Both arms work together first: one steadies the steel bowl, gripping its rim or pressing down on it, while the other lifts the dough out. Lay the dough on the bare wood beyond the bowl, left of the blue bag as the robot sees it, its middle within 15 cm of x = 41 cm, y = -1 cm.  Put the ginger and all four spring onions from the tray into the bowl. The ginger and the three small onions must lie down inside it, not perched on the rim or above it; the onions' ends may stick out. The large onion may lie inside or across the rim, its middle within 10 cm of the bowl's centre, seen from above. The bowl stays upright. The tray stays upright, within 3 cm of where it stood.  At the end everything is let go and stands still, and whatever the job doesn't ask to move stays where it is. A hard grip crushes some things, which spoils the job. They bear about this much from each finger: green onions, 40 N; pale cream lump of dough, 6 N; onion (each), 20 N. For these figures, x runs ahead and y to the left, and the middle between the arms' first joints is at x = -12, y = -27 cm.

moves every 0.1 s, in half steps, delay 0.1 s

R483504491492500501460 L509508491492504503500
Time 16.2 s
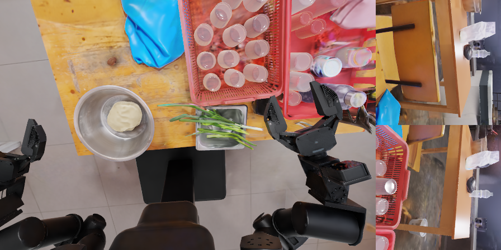C608 R555613240465526590593500537082e569631110 L393613225518526595598502481083e405635101

R465510482486502503460 L515516481485508509500
R438510468478504504460 L528522466475516516500
R417516456467506508470e511534627 L539536453464522522500e394452503
R403510449463506507486e614452556 L544536445460526527500e376442525
R392524432451508507494e671390518 L542542439456528529500
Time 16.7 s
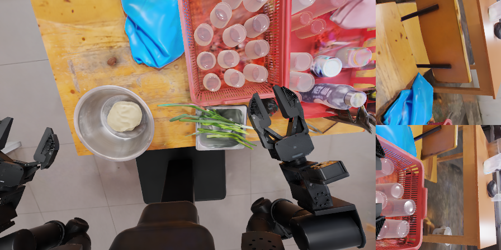C608 R542616234464538585593511534038e570634122 L401620216526549583594507467083e390628102

R366542406435508511500e686364529 L542536443458528529500
R348564385419510516500e680356565 L544540443454526527500e330308544
R341586369403512517500e660356613 L553548424442530530500e329254564
R344606357393514515500e629362661 L567552406433536535500e344220603
R354614355395512509500e573398694 L569554399429538537500e380224640
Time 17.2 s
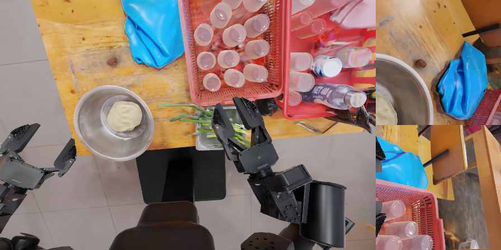C608 R516614226460552575591529528035e593618133 L410629205527575560583513446083e363604111

R367608362406510503500e494472694 L567554400429536535500e428256671
R372592375414508502500e456486701 L554548420444528528500e475324663
R364578378420506502500e435470714 L540538447461522519500e505400623
R370570387426504501500e423454711 L520524469477512510500
R377568393430504499500e404462690 L509514483487506507500
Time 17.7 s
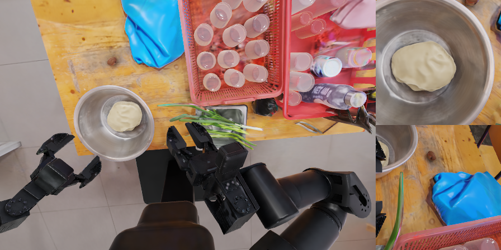C608 R491625208455577546588548506035e596611163 L421639189518596520567503426083e350563139

R396562409440502496500e403474650 L505508492494504504500
R417552428454502495500e411490604 L502504496
R454526465480500497500
R475512484490500501500
R486506493e493490514
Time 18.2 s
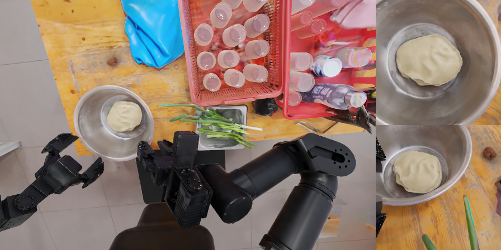C608 R469635191454588514587548484035e577609190 L422640187515598514564501424083e352559144

R496504498e499486512
hold
hold
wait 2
R500518500 L509516509500492500500
R500538500 L521532517500486502500
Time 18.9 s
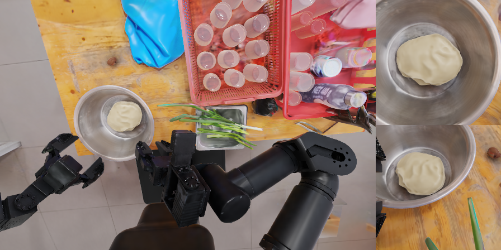C608 R467637191453588513586548483035e577608192 L423641187515598515565501424083e352558146

R502564498 L538558525496476502500
R502580496e519500485 L550578536494470502500
R498576496e511498493 L548590531492468503500
R496564500 L546590527494468504500
R488554503 L531582514494482502500
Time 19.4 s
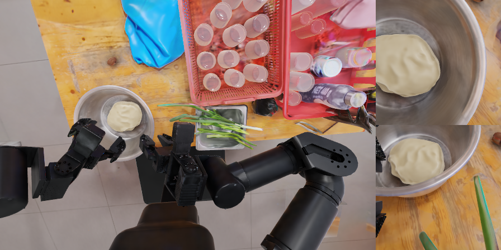C608 R466652191453587513586548483035e580609188 L434657197509598517582502443083e358557163

R484550499 L516572503496494500500
R484538501 L506552500
R488530501 L502538494
R492516499 L502518498
R498506498 L500506498
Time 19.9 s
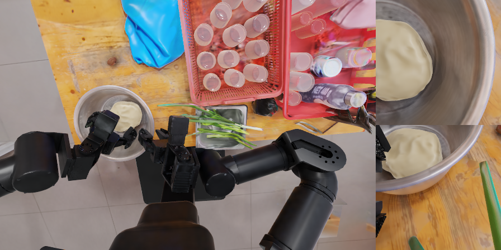C608 R463661192454588513586548483035e578612187 L437671199508598515586501448083e363563173

hold
hold
hold
R498502498500500500465 L502518500
R500502500500500500465 L500538500
R500500500498500500475 L500544496
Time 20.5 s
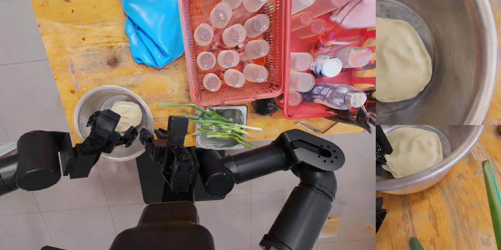C608 R463662192454588512586548483025e577612187 L437672199508598516586501448083e363564173

R502502498498500498485 L500538496
R502502500500500498485 L500528496
R502502500500500498485e499488512 L500522498
Re499486512 L500520498
L500520500
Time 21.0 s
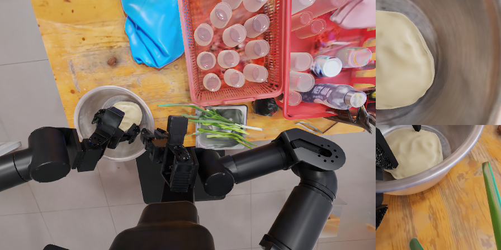C608 R462661192454588512586548483015e577611188 L437682199508598515586501448083e365568175

L500512498
hold
hold
hold
hold
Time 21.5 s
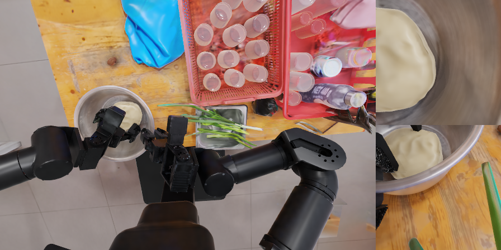C608 R462661192454588512586548483015e577611189 L437684198508598515586501448083e365569176

L502500500500502500495
L502498500500502500495
L500498500500500502495
L500498500500500500495
L500500500500500500495
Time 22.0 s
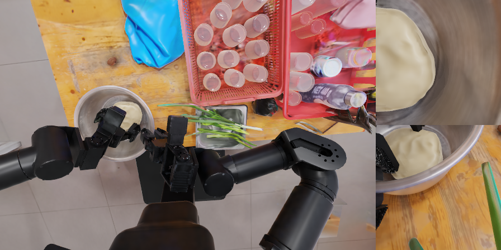C608 R462661192454588512586548483015e577611189 L437683198508599515585501448080e365569176

L500500500500500500495
L500498500500500500508
hold
L500482500
L500466500
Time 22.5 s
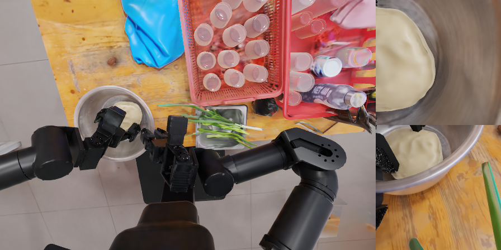C608 R462661192454588512586548483015e577611189 L437683198508598515585501448079e365569176

L495444508
L491430511
L483416517
L477408520
L472410522
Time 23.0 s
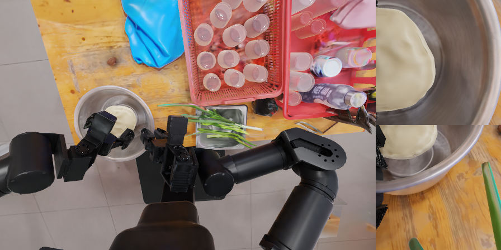C608 R462661192454588512586548483015e577611189 L434668197508599513585500448078e361562170

L472416522
L477432518
L481442519
L485458513
L491470513
